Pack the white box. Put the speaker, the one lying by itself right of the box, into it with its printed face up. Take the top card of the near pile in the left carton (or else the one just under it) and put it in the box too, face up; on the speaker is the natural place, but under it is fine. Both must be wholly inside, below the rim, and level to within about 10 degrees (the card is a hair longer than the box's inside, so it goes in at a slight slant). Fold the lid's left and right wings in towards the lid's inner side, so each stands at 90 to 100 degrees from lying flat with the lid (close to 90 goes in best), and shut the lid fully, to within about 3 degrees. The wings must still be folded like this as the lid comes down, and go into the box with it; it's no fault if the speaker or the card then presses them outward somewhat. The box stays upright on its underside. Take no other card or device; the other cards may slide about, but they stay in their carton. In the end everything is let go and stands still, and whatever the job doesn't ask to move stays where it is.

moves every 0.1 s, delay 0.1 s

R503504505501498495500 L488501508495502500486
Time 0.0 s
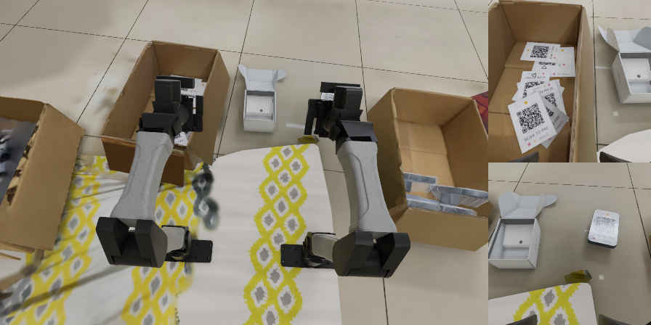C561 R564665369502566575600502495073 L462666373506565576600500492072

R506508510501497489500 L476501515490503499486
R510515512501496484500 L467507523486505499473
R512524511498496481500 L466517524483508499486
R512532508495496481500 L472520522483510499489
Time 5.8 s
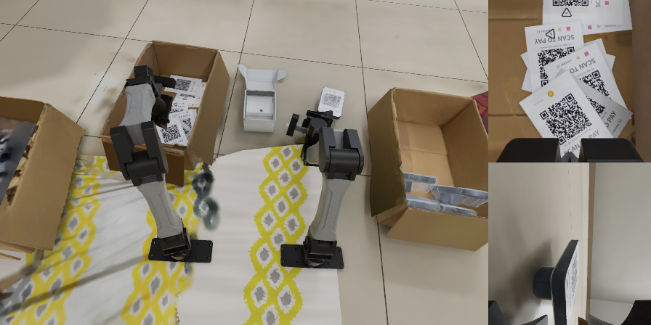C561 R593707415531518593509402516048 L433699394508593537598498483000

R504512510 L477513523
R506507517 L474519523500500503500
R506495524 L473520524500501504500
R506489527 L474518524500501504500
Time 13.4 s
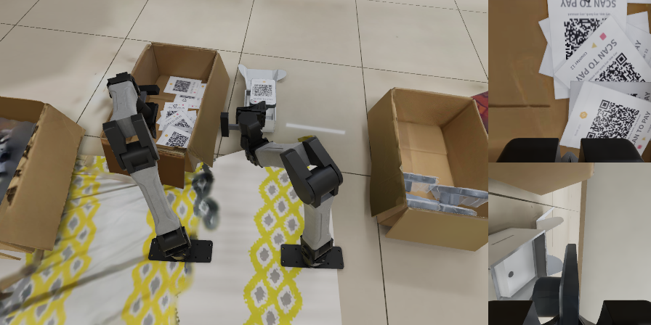C561 R524683409506515599500401515018 L422707388519596519598482491000

hold
L501505499
L500506499
L500506499
L500505499
L500505499
L500505499
L500505499
L500505499
L500505498
L500505498
R498507500495499500490 L505508499498500500537
R496514500490499500490 L510511499499500500537
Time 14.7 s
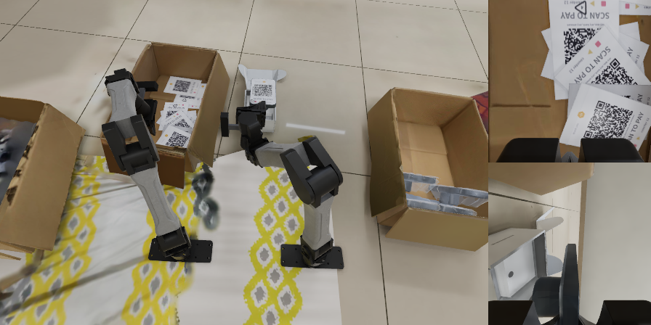C561 R524684408506517598499401517018 L423706389519596520598482491008

R495519500490499501490 L514513500499500500540
R493512503496499504490 L518510499499500499540
R493511506499500505490 L514501501500500500529
R494518506499500504490 L508495501501499501515
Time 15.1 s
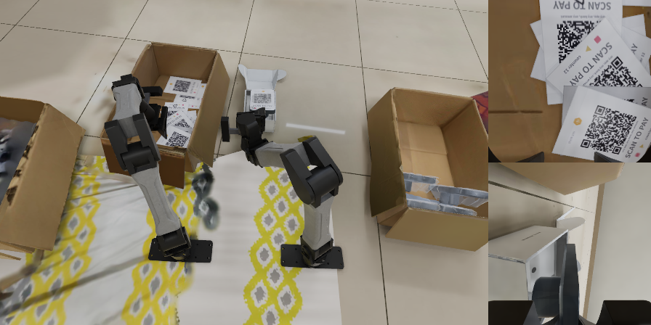C561 R524690407505527596498404527017 L426712388520596518598481491074

R494522508 L503492501
R495526509 L502492501
R496523508 L502497501
R496515506 L502502501
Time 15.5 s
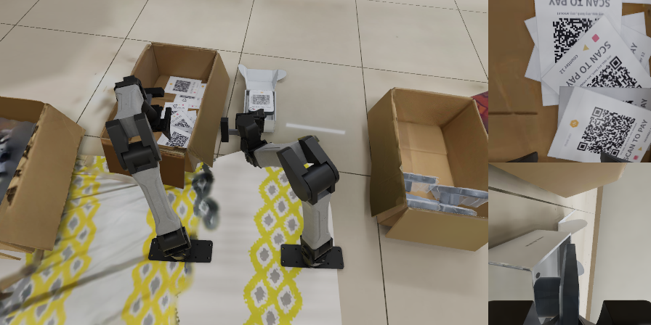C561 R523695408504527596500404527017 L427713389520596518598481492074

R496508506 L502505500
R497506506 L502505499
R497506506494500501509 L502504501
R496506507489500501500 L502504500
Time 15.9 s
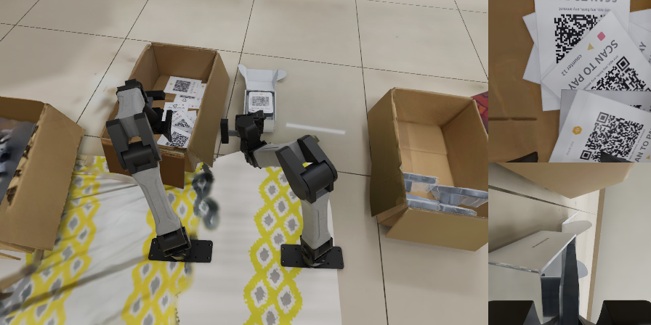C561 R523696408504529595499404530017 L427717388520596519598481492074

R496503507485501502514 L502504500
R497496508485501504510 L502506500
R499496506484501505508 L502506500
R500496505484501507500 L502506500
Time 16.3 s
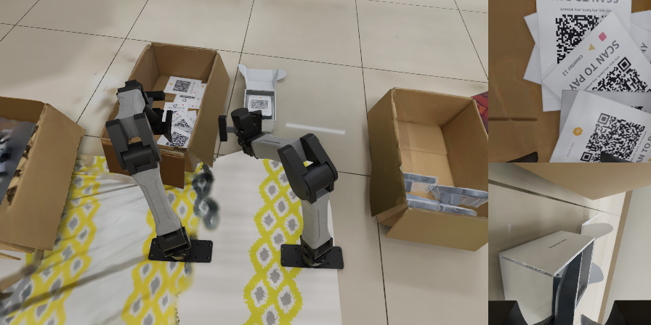C561 R522698409506549587496413549030 L427717389519596520598482493074

R500495504484501507506 L502506499
R500495504483502507506 L502506499
R499497505483502506500 L502506499
R498501506483502506500 L502505499
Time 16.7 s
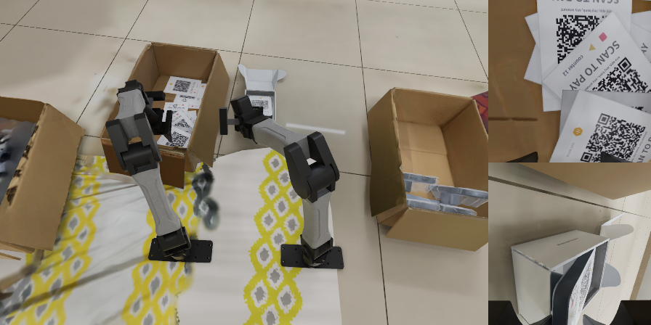C561 R523695408505566575499425566036 L427717389519596521598483493074

R498507505486502505500 L502505499
R498513502487501503500 L502505499
R499512498491501502500 L502505500
R499507497494501501500 L502505499
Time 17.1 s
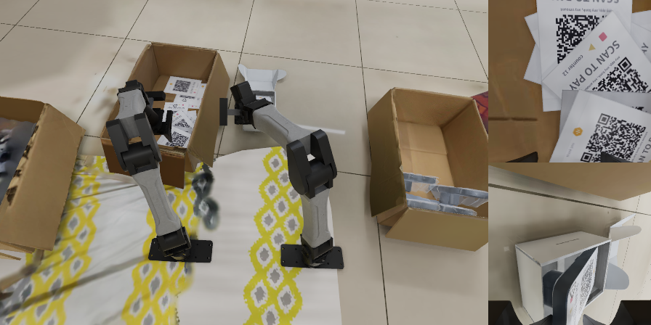C561 R522694409503575566501434575036 L427717389518596520598483493074

R500503495496502501500 L502505500
R500499493497502501500 L502505500
R498497489 L502505500
R497494486 L502505499
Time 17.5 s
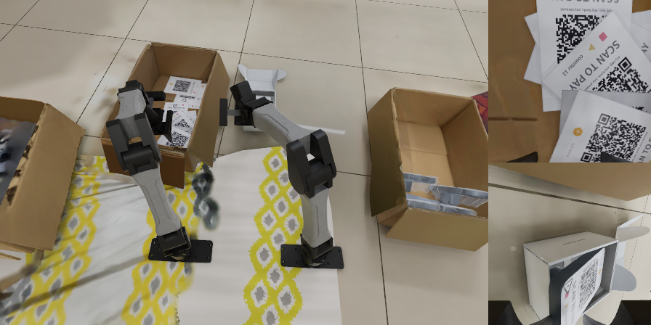C561 R522694407503577564503436576036 L427717389518596520598483493074

R499494487 L502505499
R500496489 L502505499
R502504493 L502505500
R504511497497502498500 L502505499
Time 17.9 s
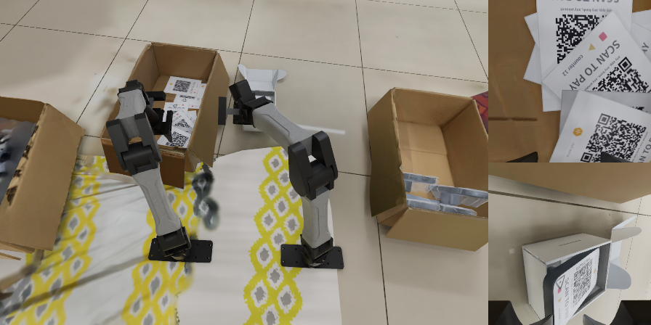C561 R521692406502575566503434575036 L427717388518596520598483493074

R504512501497502498500 L502505499
R504512504497502498500 L502505499
R503513507497501499500 L502505500
R502514509497501498500 L502505499
R503518506496501498500 L502505499
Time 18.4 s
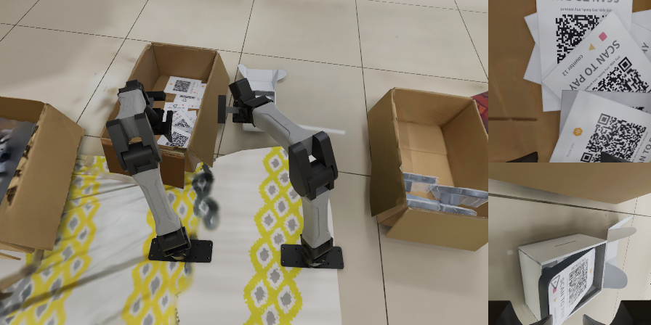C561 R520690408501574567504433574036 L427717388518596520598483493074

R504521504495501497500 L502505499
R505521502495501497500 L502505499
R504520502495501497500 L502505499
R505513500495501497500 L502505499
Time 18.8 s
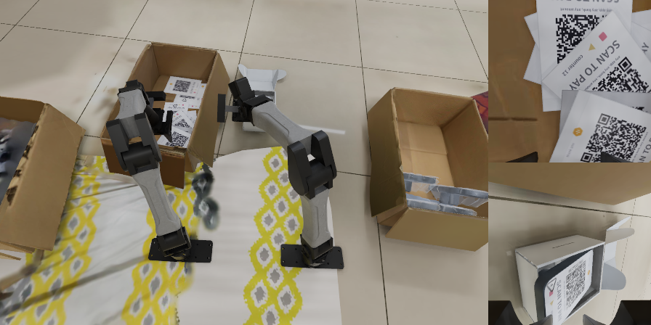C561 R520690408501574567504433574036 L427717388518596520598483493074

R505507499495501497500 L502505499
R505502497496501498500 L502505499
R503500499 L502505499
R503500498 L502505499
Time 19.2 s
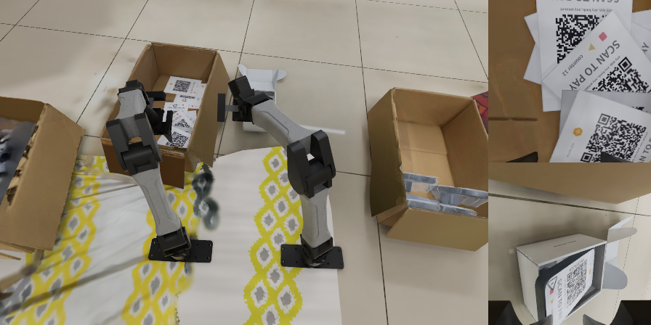C561 R521689408502575566504434575036 L427717388518596520598483493074

R503499497497501499500 L502505500
R503497497 L502505499
R502495497 L502505499
R502495496 L502505499
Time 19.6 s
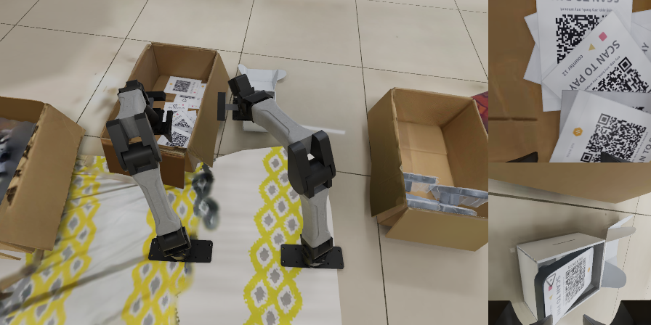C561 R521688408503576565503435576036 L427717388518596520598483493074

R502495497 L502504499
R502496497 L502504500
R501497498 L502504500
R502498497 L502505500
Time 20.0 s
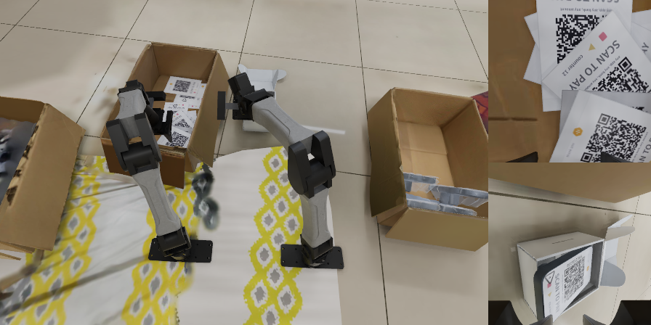C561 R521687407503576564503436576036 L427717388518596520598483493074

R502498497 L502505500
R502499497 L502504500
R502499497 L502505499
R501498498 L502505500
R500498499 L502505499
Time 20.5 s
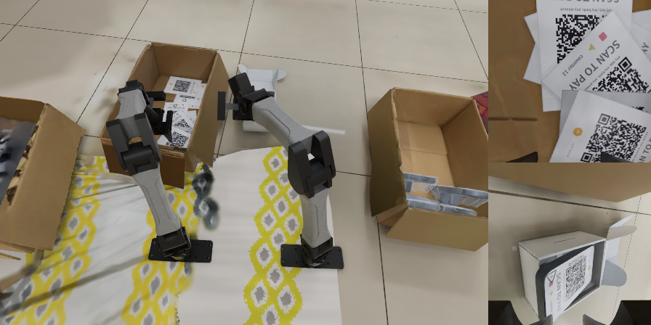C561 R521687407503577563503436577036 L427717388518596520598483493074

R500497500 L502505499
R500498500 L502505499
L502505500
L502505499
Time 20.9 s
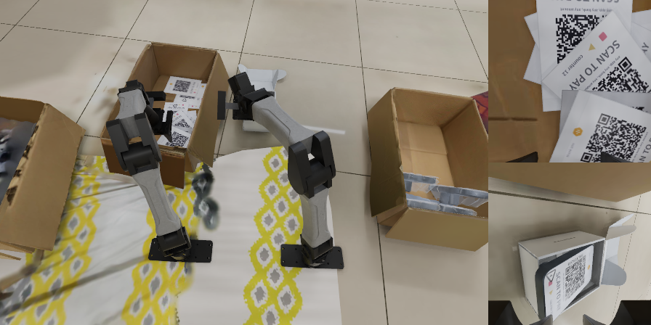C561 R521687407503577564503436577036 L427717388518596520598483493074

L502504499
R500504497 L505503498
R500509495 L508502496
R500514493 L510502494
R501520489 L511501492
R502520491 L512500489498501497500
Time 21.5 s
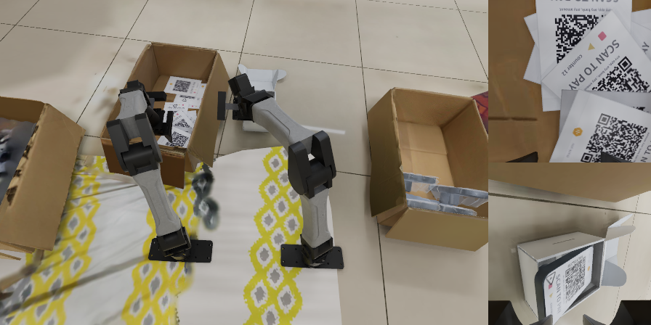C561 R521690407503576564505436576036 L427717388516596522599486492074

R502517493 L512500486498501496500
R502515496 L513499484497500496500
R502516496 L514499482496500495500
R503514496 L514499480496499495500
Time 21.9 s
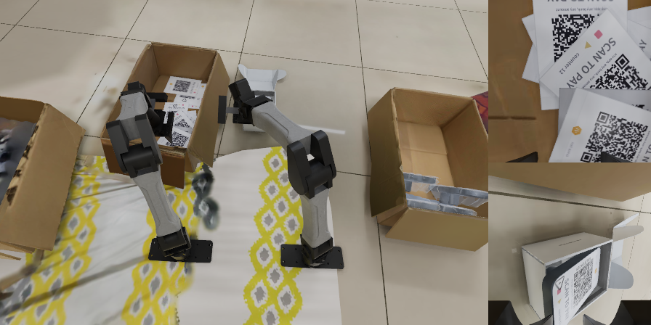C561 R521692407503576565505435576036 L427718387515596524599487490074

R502513494498499498500 L513499479496499495500
R502512498498499498500 L513499479496498495500
R502512501498499498500 L512499479496498495500
R501512504498499498500 L512498479496498496500
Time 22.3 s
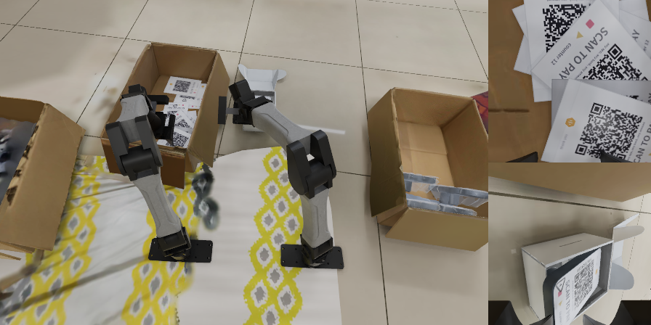C561 R521693407503576565505435576036 L429718384516596524598487488074

R500512507498499498500 L511498479495497496500
R500513511 L510498482495497496500
R501516512497499498500 L508498485495497496500
R503520508496499497500 L508498487496497496500
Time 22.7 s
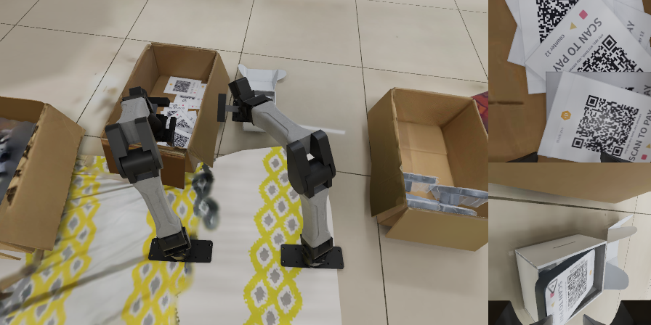C561 R521691410502574567506433574036 L430717382516596524598486488074

R503522504496498496500 L508498487496497496500
R501520502496498497500 L507498487496497496500
R500519501496498497500 L507498488496497496500
R500512500496498497500 L506498490496497497500
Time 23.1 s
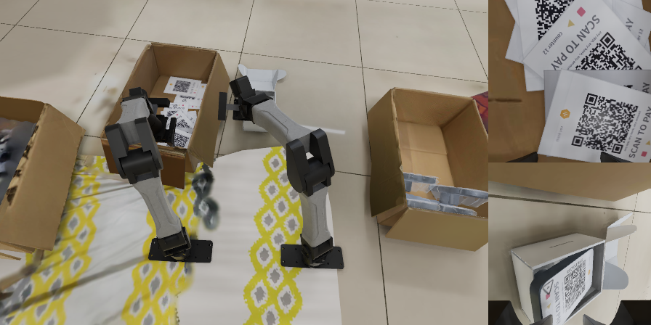C561 R521691410503575566506434574036 L431717381517596522598485489074

R500506499496498497500 L504499494498498498500
R500499498497498498500 L502499497
R498498501
R498497500
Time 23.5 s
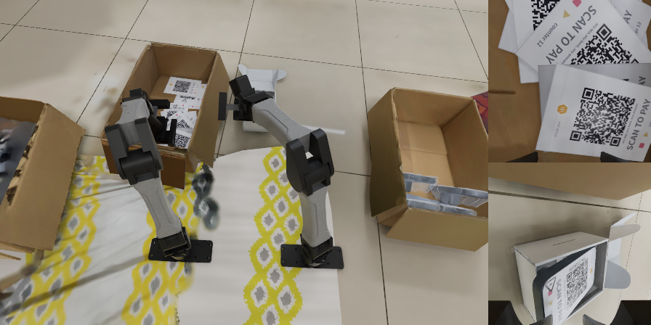C561 R522691409504576565505435576036 L432717379518596521598483491074

R498496499
R498495499
R498493499
R498492499
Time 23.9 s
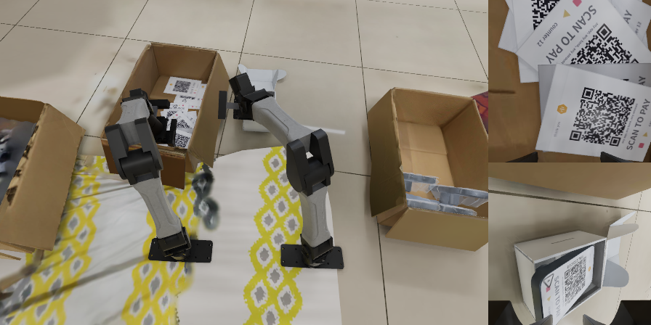C561 R522689409504577564505436577036 L432717379518596521598483491074

R497491499
R497491499
R497493500
R497496499
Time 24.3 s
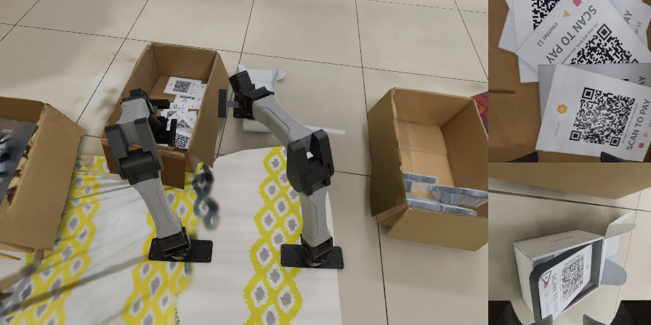C561 R522688409504577564505436577036 L432717379518596521598483491074

R497496499
R497496500
R497496500
R497496500
R497497499
R498498499
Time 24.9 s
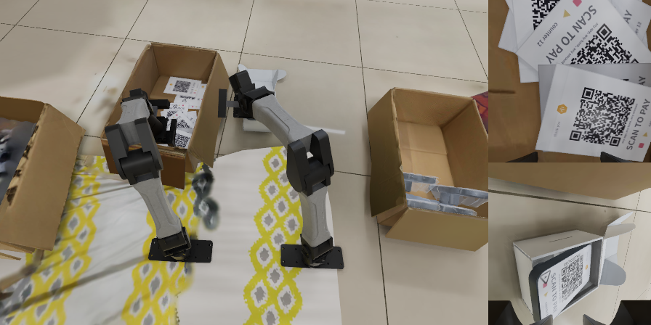C561 R522687409504577564504436577036 L432717379518596521598483491074

R499498499
R500498500
R500498500
R500498500
R500498499
R500498499
R501498500
R501498500
R500498500
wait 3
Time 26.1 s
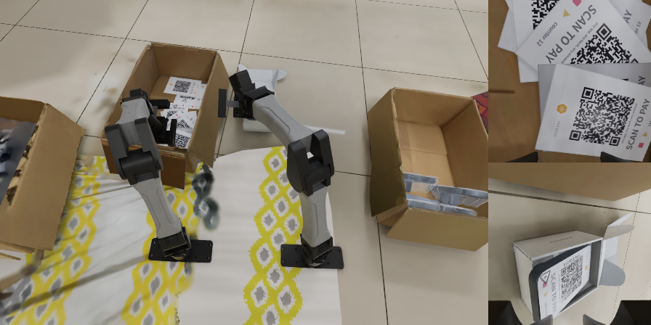C561 R522687409503577564504436577036 L432717379519596521598483491074

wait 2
R500504499495501500490 L498494501
R500509498490502500490 L497489501
R497515502487502501482 L495489509501501502500
R496530504483503502488 L491489522504501505500
R498545503480504501482 L488490530506502507500
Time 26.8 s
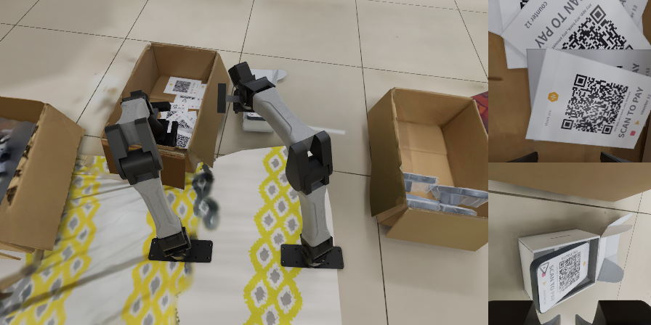C561 R521682407503583556503444583006 L433715376522596516598479492074

R500548503480505501494 L487495531505502508500
R499538504487505501500 L490502523502502507500
R499529504493504502500 L492505516500501506500
R500528504495503501500 L492505512500501506500
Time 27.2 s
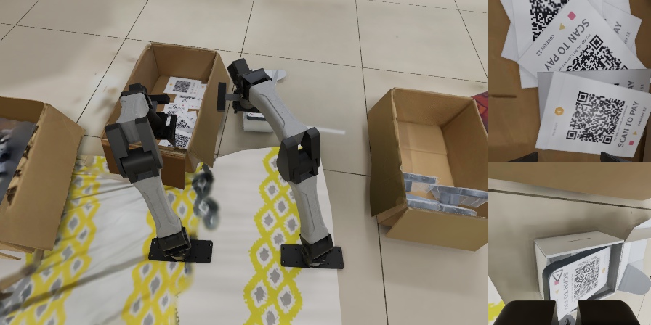C561 R521688407503589545506455589000 L433714381520596519598481491074

R501532504495503500500 L491505513501501506500
R502535506495503499500 L491507514502501506500
R503540506495503499500 L492509513502501506500
R505543505494503498500 L492510513502501506500
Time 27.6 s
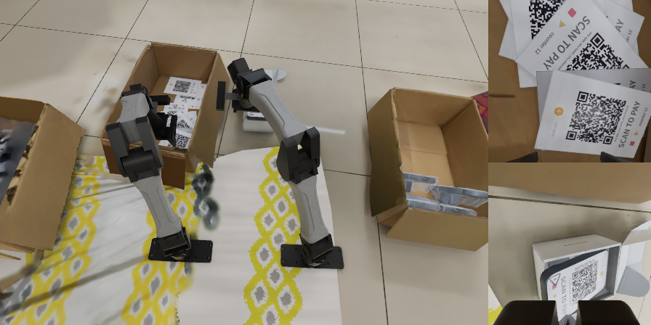C561 R520688409501588547507453588000 L432714381520596520598482491074

R506545504493503497500 L493512510500501505500
R507545504492503497500 L494514508499501505500
R506545505492502497500 L494516507499501505500
R506542507492502497500 L494514508500501505500
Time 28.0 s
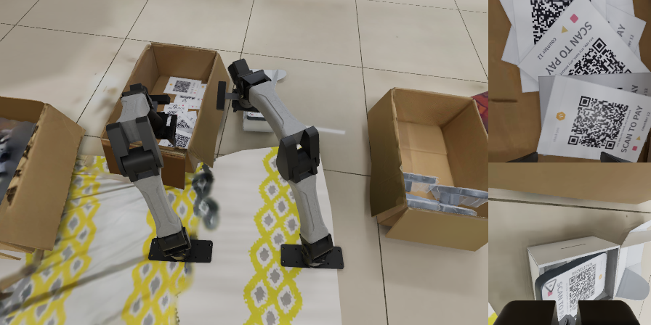C561 R520692410501589546507454589000 L432715382519596521598483491074

R505538509493502497500 L494512506499501505500
R504535509494502498500 L494511506499501505500
R504534508495502498500 L494511506499501505500
R504535505495501498500 L494511506499501505500
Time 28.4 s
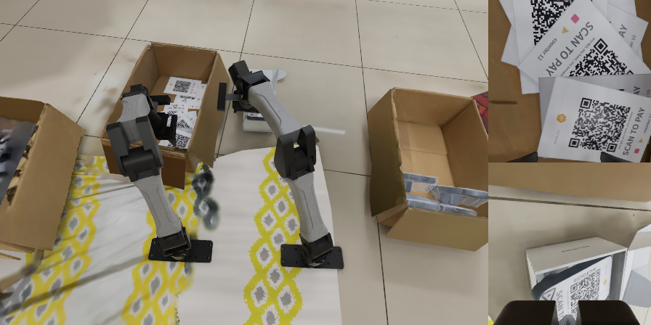C561 R520695412502589545508455589000 L432716382519596521598483491074

R504536503495501498500 L494511506499501505500
R504538499495501498500 L496508505499501504500
R506542494493501497500 L496505504
R507537492492501496500 L496504504
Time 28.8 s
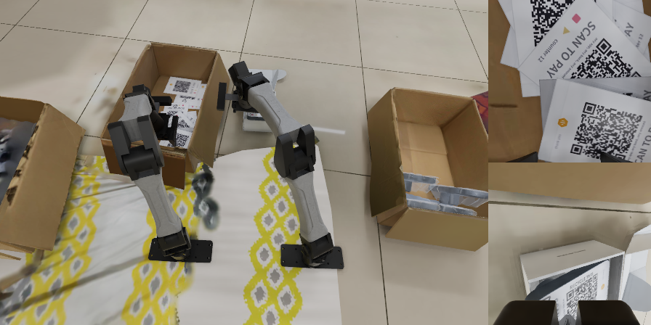C561 R520698414502589546508454589000 L432717383516597519599486490074

R507528494494501497500 L497504504
R507528494494501497500 L498503504
R507528494494501497500 L499503502
R506522492493501497500 L500503501
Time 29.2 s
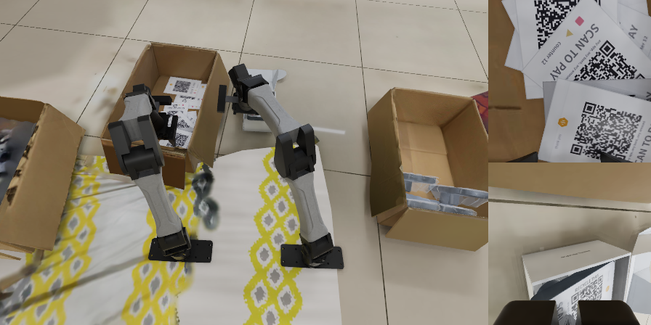C561 R520698414501589546508454588000 L431717384514597520599487490074

R506515489493501497500 L500503500
R506506487493501497500 L500503500
R505496485494501498500 L500503500
R503487485496502499500 L500503500
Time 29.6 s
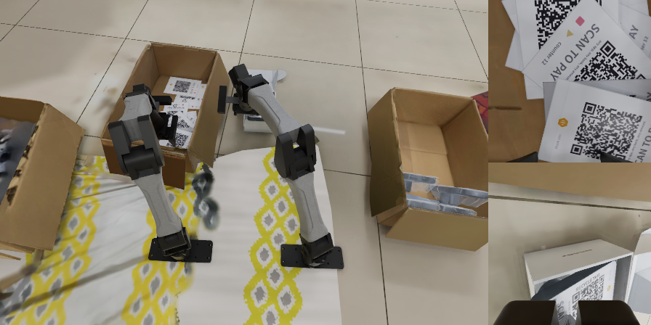C561 R521698411503591542506458590000 L431717384514597520599487490074

R500480487 L500503500
R498475490 L500503500
R497475496503502502500 L500503500
R496474498505501503500 L500503500
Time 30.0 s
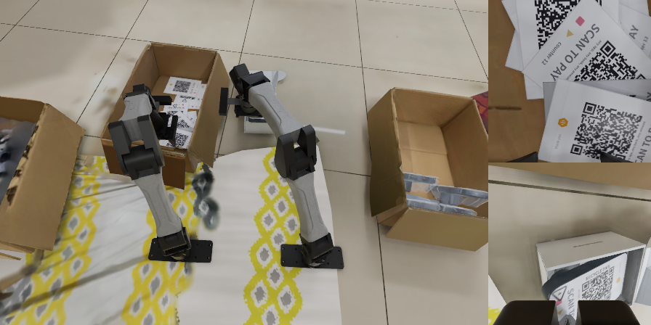C561 R523695407506593537507463593000 L431717384514597520599487490074

R495475498505501503500 L501503500
R495477496504501502500 L501503500
R495480496503501502500 L500503500
R495481497503501502500 L500503500
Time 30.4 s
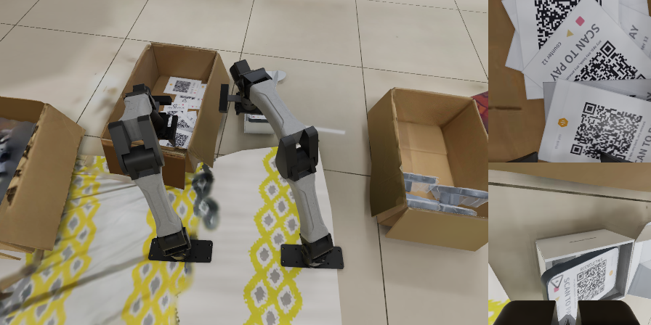C561 R523691406505592538507461592000 L431717384514597520599487490074

R496481497503501502500 L500503500
R496480497503501502500 L500503500
R495482498503501502500 L500503500
R494484500504501502500 L500503500
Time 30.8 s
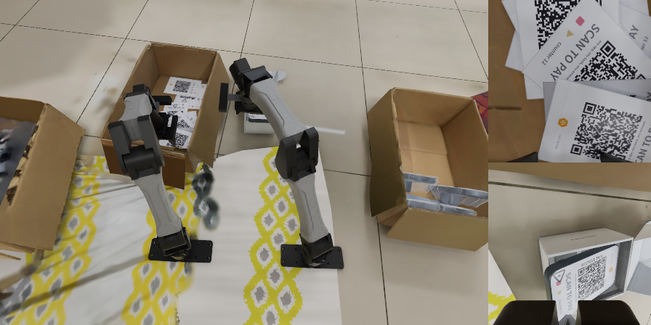C561 R523688405505592538507462592000 L431717384514597520599487490074

R495488501504501502500 L500503500
R496491500503502501500 L500503500
R496491500503502501500 L501503500
R496491500503502501500 L501503500
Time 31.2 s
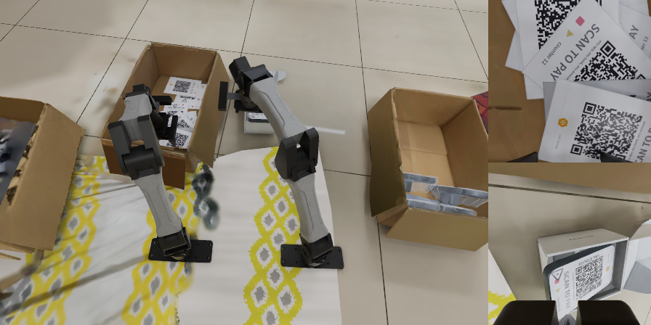C561 R522687405505592539507461592000 L431717384514597520599487490074

R497493500 L500503500
R500495500 L500503500
R502496501 L501503500
R502496501 L501503500
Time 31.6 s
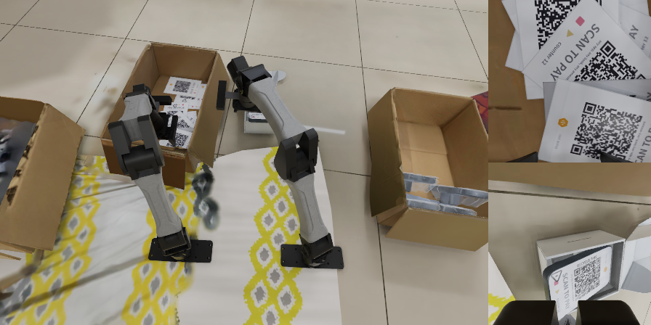C561 R522686405505591540508459591000 L431717384514597520599487490074

R501497501 L500503500
R501498500 L500503500
L500503500
L500502500
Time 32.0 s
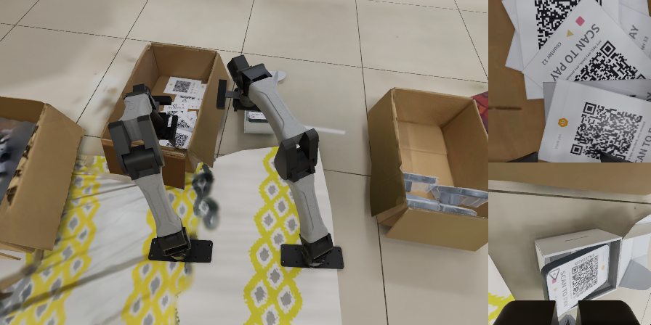C561 R522685405505591541509458591000 L431717384514597520599487490074

L500502500
R500503500 L501503500
R500503500 L500503500
R500503500 L500503500
R500503500 L501503500
R500503500 L501503500
R501504498505499500514 L500497500
R501506496510498500507 L500492500
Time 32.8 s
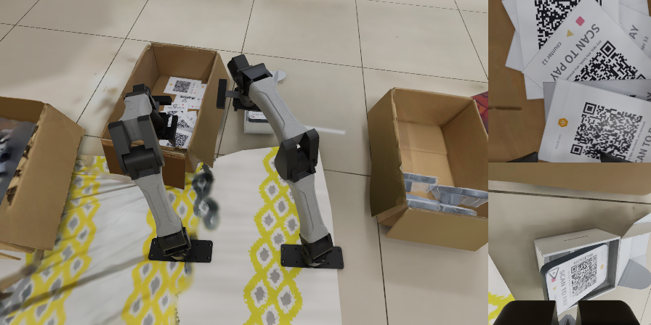C561 R521685406503590544509455589002 L431717384514597520599487490074

R504506488513498499507 L500487500500501498500
R504505485516497497500 L500483499
R505506484517497496511 L500483500
R507509484517497495505 L500484501
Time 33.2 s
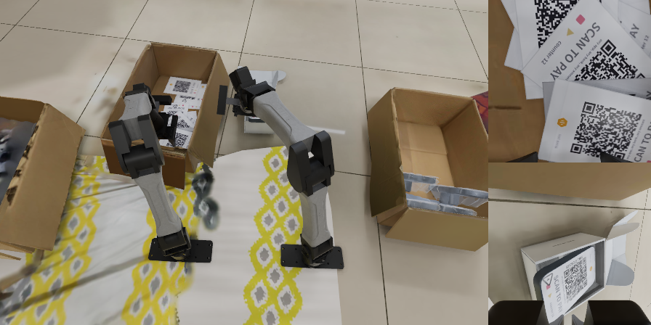C561 R521686404500575566511435575012 L431717383515597517599487491074

R508512485516497494509 L498485505503500498500
R509513485516497493505 L497485507503499497500
R508513485516498493509 L496485510503499496500
R508513484516498493506 L497485510503499495500
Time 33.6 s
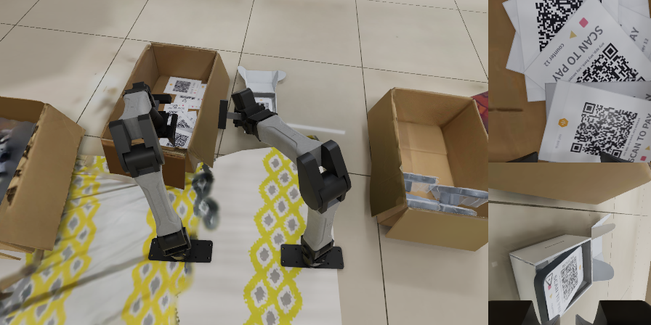C561 R521687401498560580510420559020 L430717385516597517599486491074

R508513485516498493509 L497485507503499496500
R509514485516498492505 L497485503503499497500
R508514485516498492509 L498487501503499497500
R508516484516498491506 L498490501503499497500
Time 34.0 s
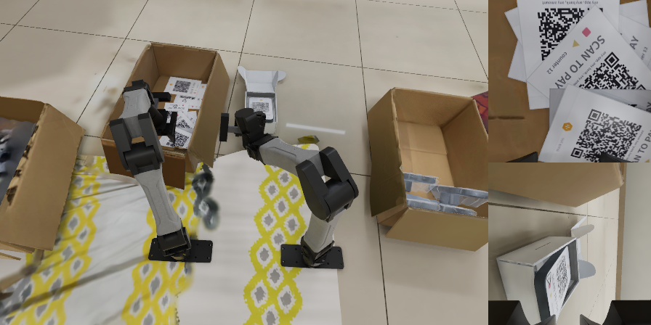C561 R522688399497537593510408537031 L430717387517597517598484491074

R507521489511498491506 L498492501503499497500
R506527495506499490500 L498494501503499498500
R504531499500500490500 L498493501504499498500
R503537500496500490500 L498493500503499498500
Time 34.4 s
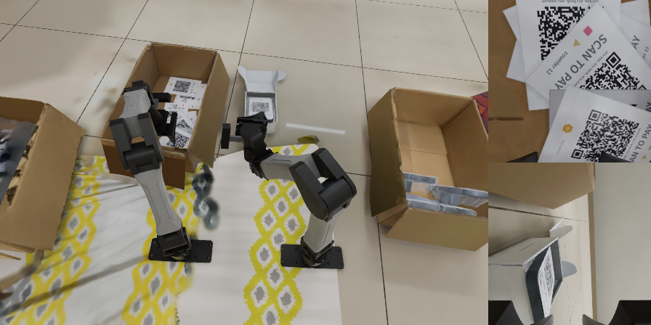C561 R522688398497521598509403521035 L430717387518597516598484491074

R503535500495499491500 L498494500503499498500
R503532501495499493500 L498495500503499498500
R503532501495499493500 L498496500503499498500
R501531501495499494500 L498497500503499498500
